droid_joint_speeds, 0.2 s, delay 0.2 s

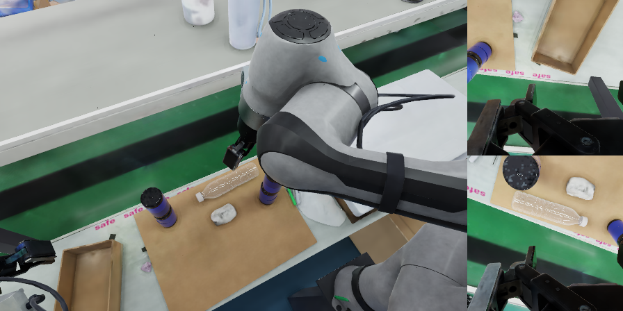R joints 27 -28 -2 -139 0 121 1, 400 -116 343, 14 9 -99, -42 91 2, 88. L joints 20 -49 -8 -151 -8 113 7, 341 363 350, 17 3 -99, -16 99 0, 88. Camera 138 40 852, 45 -22 -87, -43 -90 0

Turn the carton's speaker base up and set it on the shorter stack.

[0.00, 0.00, 0.00, 0.00, 0.01, 0.00, 0.00, 0.00, 0.00, 0.00, 0.00, 0.00, 0.00, 0.00, 0.00, 0.00]
